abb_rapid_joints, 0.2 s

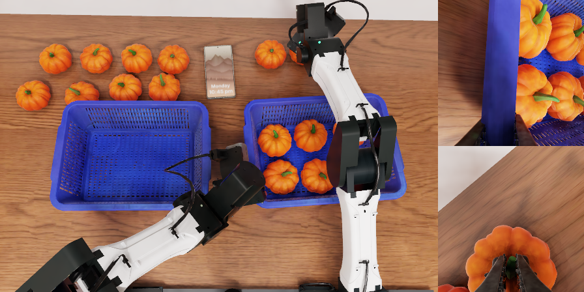R joints 8 148 129 -32 19 41, 642 -215 65, 63 -25 -74, -57 -80 -22, 5. L joints -52 89 44 -1 -6 -62, 269 -49 92, 53 -45 -72, 6 -82 57, 17. Camera 46 35 896, 35 -1 -94, 1 -100 1
T_ROB_R: MoveAbsJ [8.2,148.2,129.0,-32.5,19.3,41.2], vmax, fine, tool0;
T_ROB_R: g_MoveTo 4.9;
T_ROB_L: MoveAbsJ [-52.4,88.9,44.3,-1.0,-6.4,-61.9], vmax, fine, tool0;
T_ROB_L: g_MoveTo 16.9;

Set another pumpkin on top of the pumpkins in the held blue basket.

T_ROB_R: MoveAbsJ [8.1,148.0,130.5,-35.6,17.5,41.0], vmax, fine, tool0;
T_ROB_R: g_MoveTo 0.0;
T_ROB_L: MoveAbsJ [-52.5,89.1,44.8,-2.1,-6.2,-61.9], vmax, fine, tool0;
T_ROB_L: g_MoveTo 0.0;
